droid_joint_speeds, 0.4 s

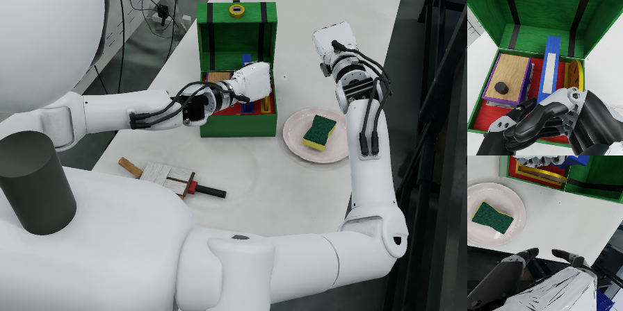R joints -47 -36 17 -82 56 -14 26, 629 -278 232, 54 7 -84, 76 39 52, 20, tips 10 107 190, 8 158 200, -6 116 148, -24 121 145, -43 126 152. L joints -75 -3 -83 -60 -86 3 -28, 620 -114 135, 65 22 -73, 36 -93 3, 21, tips 36 108 187, 39 161 196, 43 120 148, 60 122 142, 74 130 132. Camera -249 -266 938, 62 13 -77, 21 -98 0

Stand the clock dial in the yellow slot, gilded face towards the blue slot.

[0.00, 0.00, 0.00, 0.00, 0.00, 0.00, 0.00, 0.34, 0.000, -0.023, 0.003, 0.002, 0.023, 0.005, 0.000, 0.000, 0.000, 0.000, 0.000, 0.000, 0.000, 0.000, 0.000, 0.01, 0.00, 0.00, 0.00, -0.01, 0.02, 0.00, 0.54, 0.000, 0.000, 0.000, 0.000, 0.000, 0.000, 0.000, 0.000, 0.000, 0.000, 0.000, 0.000, 0.000, 0.000, 0.000]
